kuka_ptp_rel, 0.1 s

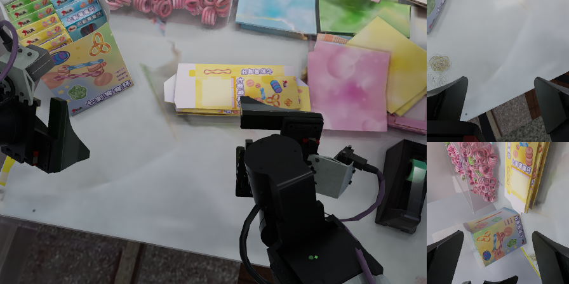R joints 42 98 66 0 24 105, 399 4 184, 85 22 -48, -47 -11 -88, 87. L joints 7 76 56 -35 26 6, 315 277 142, 57 -37 -73, -23 -93 29, 87. Camera 157 -16 697, 37 11 -92, 28 -96 0

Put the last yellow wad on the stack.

R: PTP_REL {A1 0.03, A2 0.11, A3 0.08, A4 -0.02, A5 0.01, A6 0.02}
R: GRIP(87.0)
